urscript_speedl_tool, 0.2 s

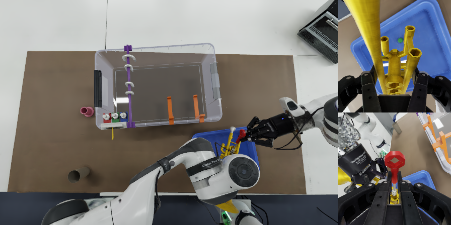R 295 625 -19, -84 40 -36, -7 57 82, 12. L 265 718 -144, 25 96 -16, -90 29 32, 57. Camera 891, 1 99 13, 100 -1 0

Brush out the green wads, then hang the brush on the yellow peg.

speedl(in_tool([0.003, 0.001, -0.001, 0.00, 0.00, 0.00]), a=5) # right
rq_move(255) # right
speedl(in_tool([0.000, 0.000, 0.000, 0.00, 0.00, 0.00]), a=5) # left
rq_move(209) # left
